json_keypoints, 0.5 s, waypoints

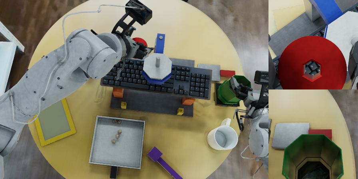R 549 -330 223, 93 7 -37, 8 -100 0, 114. L 575 58 318, 60 -39 -70, -54 -84 1, 72. Camera 221 22 918, 31 5 -95, 16 -99 0
{"right": {"points": [437.7, -337.9, 266.9, 543.9, -262.9, 222.7, 554.0, -396.2, 222.9]}, "left": {"points": [502.5, 104.8, 402.2, 549.9, 19.4, 318.7, 599.3, 96.5, 318.1]}}

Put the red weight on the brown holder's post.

{"right": {"points": [437.7, -338.0, 266.8, 543.8, -262.4, 222.6, 554.1, -396.7, 222.8]}, "left": {"points": [518.9, 254.8, 265.4, 576.0, 186.1, 181.4, 604.0, 227.9, 181.3]}}
